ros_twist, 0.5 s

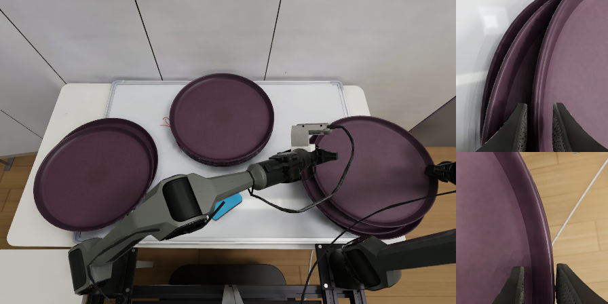R 234 -598 102, 42 8 -90, -13 -98 -15, 19. L 308 -265 87, 47 -57 -68, -25 -82 51, 14. Camera -1 -2 761, 42 -1 -91, -2 -100 0

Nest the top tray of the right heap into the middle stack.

right_twist: {linear: {x: 0.001, y: 0.001, z: 0.001}, angular: {x: 0.00, y: 0.00, z: 0.00}}
right_gripper: {position: 0.000}
left_twist: {linear: {x: -0.002, y: -0.002, z: -0.001}, angular: {x: -0.01, y: 0.00, z: 0.01}}
left_gripper: {position: 0.000}
